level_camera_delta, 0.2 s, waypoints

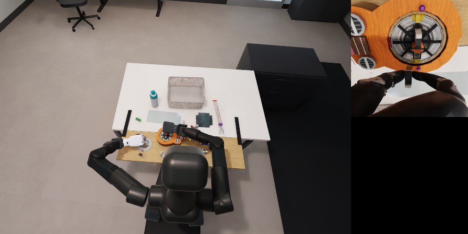R -35 1174 582, 3 97 25, -99 -1 16, 7, tips -16 99 165, -15 135 175, -33 104 137, -39 104 115, -53 104 115. L -232 1228 512, 21 95 23, 97 -19 -13, 40, tips 42 104 149, 42 168 146, 50 116 106, 63 116 91, 86 113 82. Camera 1286, 2 86 52, 100 -2 0

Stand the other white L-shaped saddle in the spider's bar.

R488513499500498500493t500500500 L500500500500500500504t500501500i500499500l500500500
